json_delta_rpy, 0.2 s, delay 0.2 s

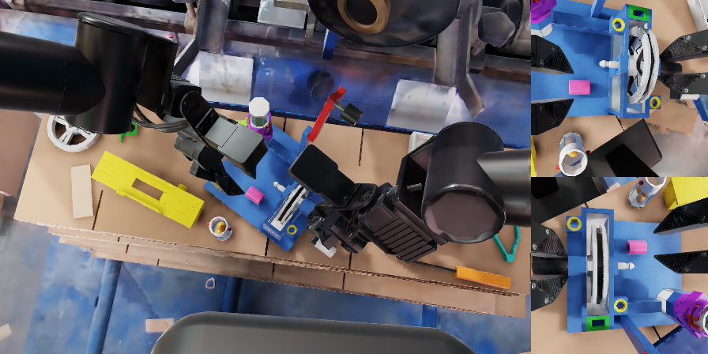R 289 -47 8, 14 26 -96, 88 -48 0, 20. L 332 94 1, -19 -38 -91, -89 45 -1, 29. Camera 148 24 773, 25 4 -97, 16 -99 0

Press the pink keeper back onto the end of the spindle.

{"right": {"grip": 0.07}, "left": {"position": {"x": -2.5, "y": -5.3, "z": -12.5}, "grip": 0.31}}
